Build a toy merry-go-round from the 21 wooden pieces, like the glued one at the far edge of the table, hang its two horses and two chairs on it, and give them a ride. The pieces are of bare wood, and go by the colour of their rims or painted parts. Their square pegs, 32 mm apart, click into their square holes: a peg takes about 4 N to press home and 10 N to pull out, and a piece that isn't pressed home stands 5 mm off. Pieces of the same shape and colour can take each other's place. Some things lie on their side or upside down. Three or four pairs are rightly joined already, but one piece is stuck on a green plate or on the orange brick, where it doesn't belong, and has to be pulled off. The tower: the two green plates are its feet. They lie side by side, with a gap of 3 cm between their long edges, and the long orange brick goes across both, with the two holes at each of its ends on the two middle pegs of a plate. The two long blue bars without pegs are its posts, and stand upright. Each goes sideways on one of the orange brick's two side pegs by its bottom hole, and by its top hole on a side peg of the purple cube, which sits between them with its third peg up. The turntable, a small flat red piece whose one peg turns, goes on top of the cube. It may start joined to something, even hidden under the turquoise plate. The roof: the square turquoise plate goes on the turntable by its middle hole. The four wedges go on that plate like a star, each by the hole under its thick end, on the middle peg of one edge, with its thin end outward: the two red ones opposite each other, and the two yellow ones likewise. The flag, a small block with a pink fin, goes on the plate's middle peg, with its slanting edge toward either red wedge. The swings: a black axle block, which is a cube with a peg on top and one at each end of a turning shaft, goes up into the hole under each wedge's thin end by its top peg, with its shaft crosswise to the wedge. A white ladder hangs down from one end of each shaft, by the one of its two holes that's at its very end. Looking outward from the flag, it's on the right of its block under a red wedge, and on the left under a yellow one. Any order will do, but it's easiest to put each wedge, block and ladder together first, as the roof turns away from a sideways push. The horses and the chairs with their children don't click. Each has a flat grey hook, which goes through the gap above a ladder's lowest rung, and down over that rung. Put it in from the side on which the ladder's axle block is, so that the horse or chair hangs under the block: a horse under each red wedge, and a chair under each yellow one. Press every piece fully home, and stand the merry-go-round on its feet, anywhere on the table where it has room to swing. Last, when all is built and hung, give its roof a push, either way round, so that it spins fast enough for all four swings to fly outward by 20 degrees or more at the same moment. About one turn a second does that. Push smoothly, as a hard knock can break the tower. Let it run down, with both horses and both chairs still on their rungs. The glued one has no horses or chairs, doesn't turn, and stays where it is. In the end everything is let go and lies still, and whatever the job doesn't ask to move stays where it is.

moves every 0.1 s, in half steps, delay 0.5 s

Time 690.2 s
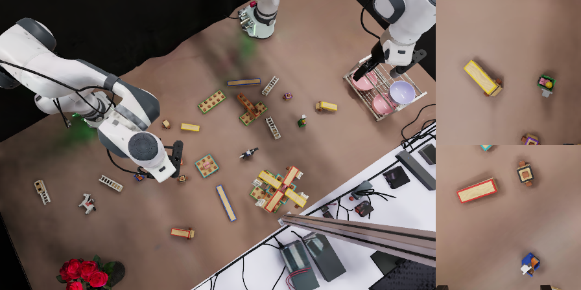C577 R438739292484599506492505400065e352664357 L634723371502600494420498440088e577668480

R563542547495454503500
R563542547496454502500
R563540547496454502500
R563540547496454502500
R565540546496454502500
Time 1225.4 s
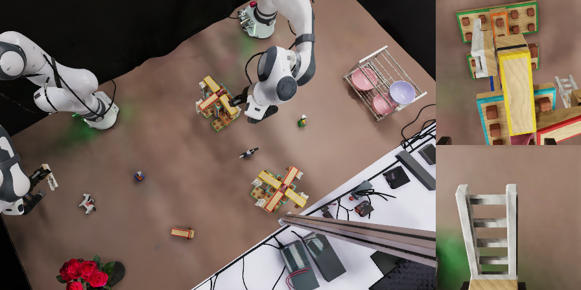C577 R305780284503588548429535439032e327664355 L516751361465589530415484449066e557679457

R555414513502500495490 L507470532486508516500
R555414511502502495490 L506470530486508516500
R558412509502502495490 L510468533486508516500
R561410510502502495490 L510468533486508516500
R560414508502502495490 L509468531486508516500
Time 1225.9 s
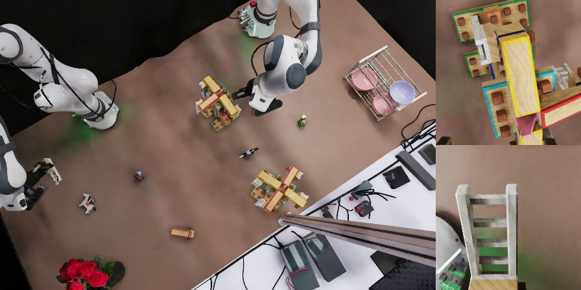C577 R316768289505587549436541435032e322664365 L519746364462589526414476455066e559675464

R563412509502502495490 L512466532483508515500
R564412511502502495490 L513464534481508516500
R561414510502502495490 L513464534482508518500
R562412512502500495490 L515460539482510518500
R564412513504500494490 L518456540480510519500
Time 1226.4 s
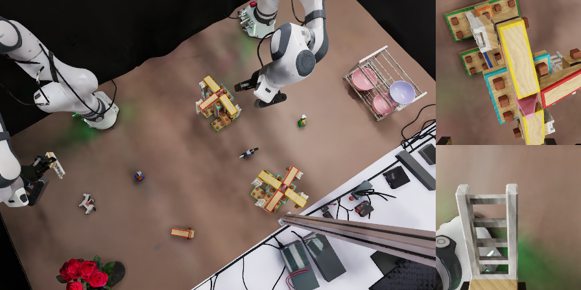C577 R327756293511585551443547433032e320665372 L521740367458588522413468462066e560671471

R562416512504500494490 L519458538480510519500
R570408514504500494490 L525444546475512521500
R580400518504500491490 L530432555470516526500
R589396521504498491490 L535420561467520528500
R592398523504498491490 L538412568465520529500
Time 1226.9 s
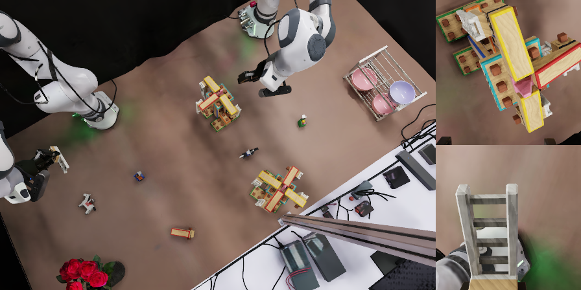C577 R338743297516584552450553431032e318666375 L523733372454587517413460470066e561667479

R592404523504498491490 L537404569464522531500
R590410524505498493490 L531402567464522531500
R585420522505498493490 L521400550464524531500
R580428521504500496490 L512402532466524530500
R557448512 L503428519474518524500
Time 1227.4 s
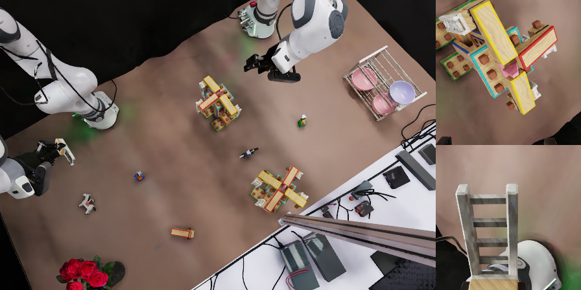C577 R353729302523580555460560430032e317666377 L529722377446584509416447486066e562664490

R558450513504502500490 L487448487476518523500
R564448515505502497490 L470458459474518524500
R575444521506500495490 L456474435473522527500
R583442523504498496490 L454486416470522526500
R586444524504498496490 L449502402470522526500
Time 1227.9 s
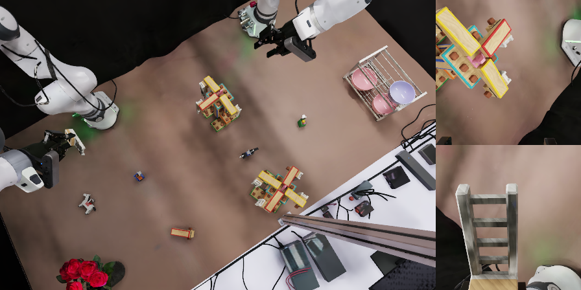C577 R369716307528577558470564430032e317666377 L534704385435576500425435510066e563663502

R589448525504498496490 L446510397469520527500
R589454522504500496490 L448514401470520524500
R592458519504500496490 L450514404470520524500
R569470508e523492484 L465506430478514518500
R567474504503502501490 L474502444480510514500
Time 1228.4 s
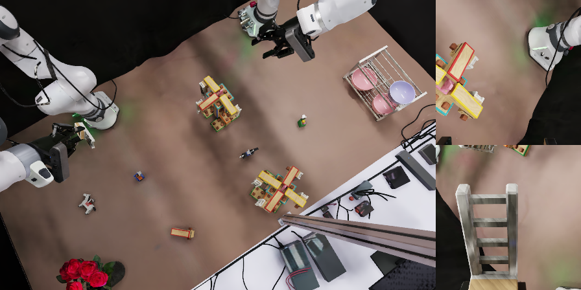C577 R381709311532573560478568430032e317666377 L529698380426567497435429528066e563663499

R564478502503504501490 L481496453484506513500
R566478498504504500490 L482492460484504513500
R552484492504506503490 L487492469487502511500
R547488492504504504490 L487494473491502509500
R547490490504504504490 L488494477492502506500
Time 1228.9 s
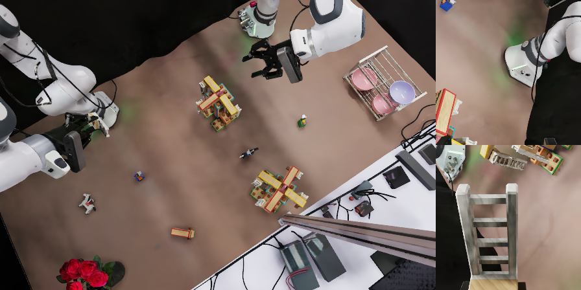C577 R395702318535569563487570430032e318666376 L520702366418557497448428546066e564665487

R547490490507504505490 L490494476492502506500
R547492490505504506490 L491494478493500508500
R544494489505504506490 L491494478493500508500
R543496487505504506490 L491496478493500508500
R543496487505504506490 L491496478493500508500
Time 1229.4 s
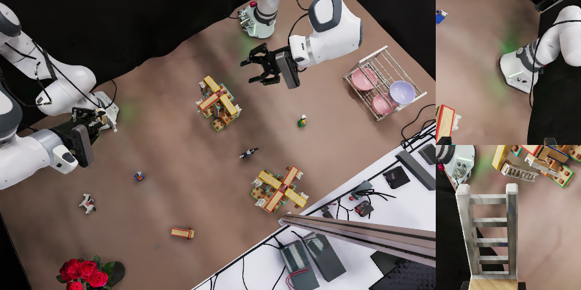C577 R402699321537568563492571430032e319666376 L518702362416554497452429551066e564666483

R543496487505504506490 L491496478493500508500
R538496486506506508490 L492494479494500505500
R530496485506506508490 L493494481494500505500
R527498482504506509490 L493494481494500505500
R525498483504506509490 L494494483494500505500
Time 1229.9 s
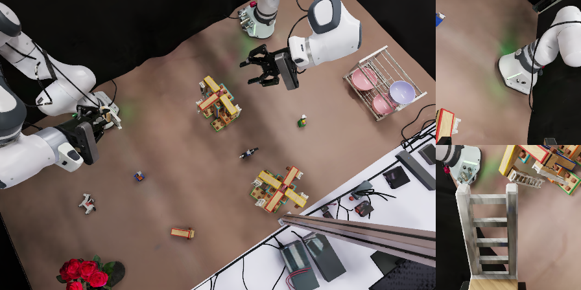C577 R406698322538567564494571430032e319666376 L518703361415553497453429553066e564666482

R525498483504506509490 L495496485496500504500
R523498484504506509490 L496498488
R521496485504504509490 L499500494
R515496486503502505490
R510496488
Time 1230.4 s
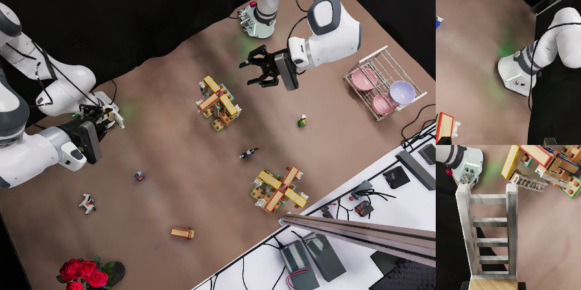C577 R408698323538566565495571430032e320665375 L517702360415552497454429554066e564667481

R502496495 L504498503
R496496500 L504498503
R492496506 L504498503
R491496509
R491498509
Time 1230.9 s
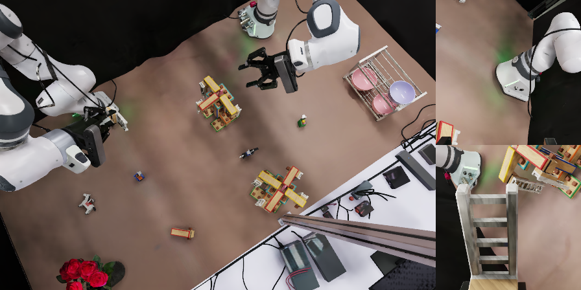C577 R411698321538566565491572432032e322665373 L516702358414551496456429555066e564667480

R492498506 L500500504
R494498505 L498500505
R494498505 L500500504
R495500503 L500500504
R495500503
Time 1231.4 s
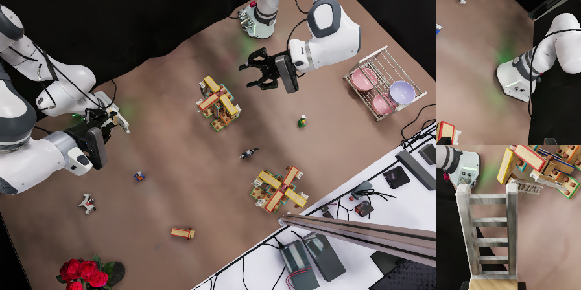C577 R412698320537566565490572432032e323664372 L517702358414551495455429555066e564667480

R495500503
R496502502
R496502502 L500500504
R499504503 L500500504
R499506503 L500500504
R499506503
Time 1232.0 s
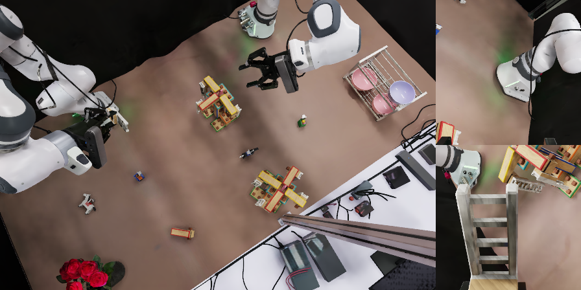C577 R411698320537566565491572432032e323664372 L517702358414551496456429555066e564667480

L500500504
L500500504
hold
hold
R530496507500498496490
